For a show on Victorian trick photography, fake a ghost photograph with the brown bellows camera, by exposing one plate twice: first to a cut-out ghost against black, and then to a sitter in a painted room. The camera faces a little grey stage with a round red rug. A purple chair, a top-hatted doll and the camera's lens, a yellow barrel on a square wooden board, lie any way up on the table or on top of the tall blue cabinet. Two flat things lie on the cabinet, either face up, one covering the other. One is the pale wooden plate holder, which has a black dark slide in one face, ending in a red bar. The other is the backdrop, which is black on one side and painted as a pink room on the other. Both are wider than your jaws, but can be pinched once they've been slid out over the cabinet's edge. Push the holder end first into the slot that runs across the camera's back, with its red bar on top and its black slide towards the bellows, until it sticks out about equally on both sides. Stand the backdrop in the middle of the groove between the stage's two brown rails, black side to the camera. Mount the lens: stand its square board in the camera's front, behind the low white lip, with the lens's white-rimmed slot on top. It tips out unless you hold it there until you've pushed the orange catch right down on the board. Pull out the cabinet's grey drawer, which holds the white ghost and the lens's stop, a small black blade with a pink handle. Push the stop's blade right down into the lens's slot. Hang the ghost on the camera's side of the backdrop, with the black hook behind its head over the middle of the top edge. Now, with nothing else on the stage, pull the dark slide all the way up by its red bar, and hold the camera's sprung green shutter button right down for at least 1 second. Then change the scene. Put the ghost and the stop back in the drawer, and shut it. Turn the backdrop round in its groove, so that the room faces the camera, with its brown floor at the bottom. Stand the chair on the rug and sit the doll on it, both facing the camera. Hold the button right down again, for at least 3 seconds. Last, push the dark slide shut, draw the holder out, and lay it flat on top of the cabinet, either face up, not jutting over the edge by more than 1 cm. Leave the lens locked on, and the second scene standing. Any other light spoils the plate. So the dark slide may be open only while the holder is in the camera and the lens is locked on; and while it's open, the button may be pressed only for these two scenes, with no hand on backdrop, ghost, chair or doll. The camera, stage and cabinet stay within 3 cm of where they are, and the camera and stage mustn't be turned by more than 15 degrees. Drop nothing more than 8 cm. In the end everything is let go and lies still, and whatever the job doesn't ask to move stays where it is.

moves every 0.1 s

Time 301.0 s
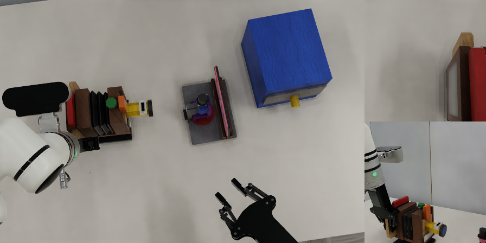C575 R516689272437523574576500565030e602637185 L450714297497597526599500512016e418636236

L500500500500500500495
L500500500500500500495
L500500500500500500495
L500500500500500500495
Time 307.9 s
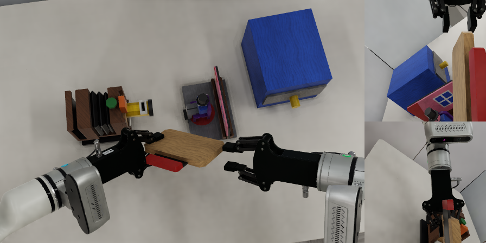C575 R516679284412542523489436576030e623608247 L490697295576544548510565424011e403632218

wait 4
R494504502
R488506503500501501500
R486506503
R489504502
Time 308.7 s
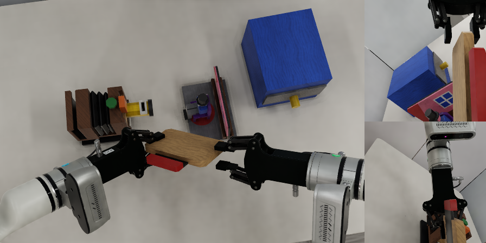C575 R513681285412542524490436576030e621612248 L490697295576544548510565424011e403632218

R491503503
R491501503
R492501503
R493502502
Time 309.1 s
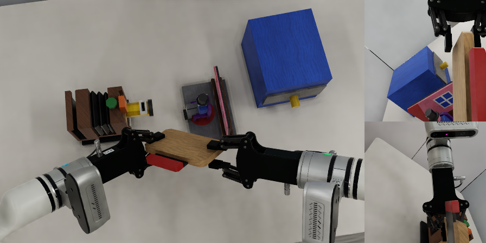C575 R510683286412542524490436576030e620614249 L490697295576544548510565424011e403632218

R493502502
R493501502
R495500502
R497500501501500500471
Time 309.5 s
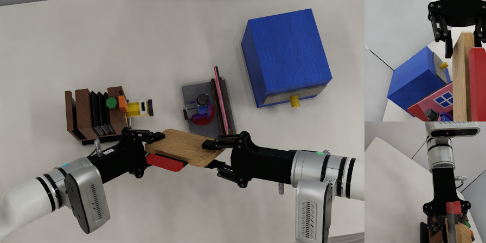C575 R508683286412542524490436576024e619616250 L490697295576544548510565424011e403632218

R499499501501500500471
R499499501500500500483
R499499500500500500490
R499499500500500500490
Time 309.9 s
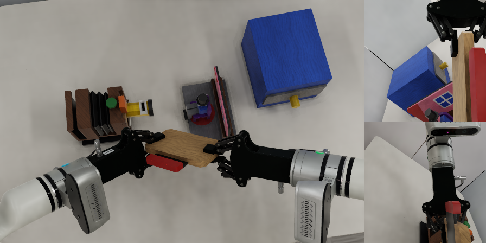C575 R508683286412542524490435576011e619616250 L490697295576544548510565424011e403632218

R500499500500500500490
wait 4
L500500500500500500514
L500500500500500500510
L500500500500500500508
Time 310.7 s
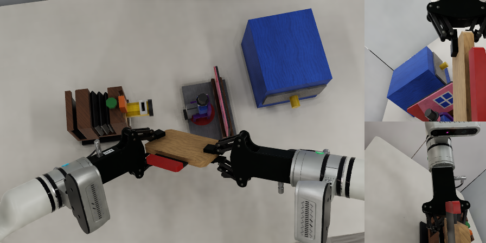C575 R508683286412542524490436576011e619616250 L490697295576544548510565424020e403632218

hold
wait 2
L489494493
L479488487
L471487484
